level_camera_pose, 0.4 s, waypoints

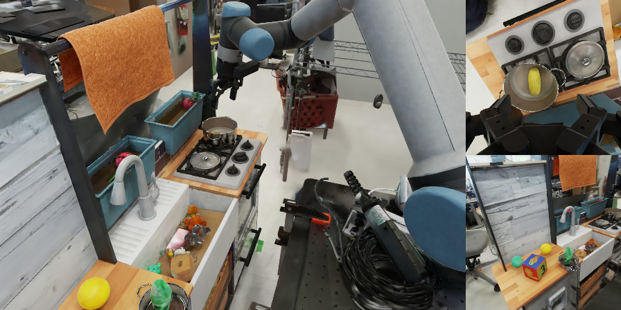R -29 460 996, -13 99 11, -63 0 -78, 85. Camera 664, 0 56 83, 100 0 0
R493615499487599511437500422085

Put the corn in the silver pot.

done
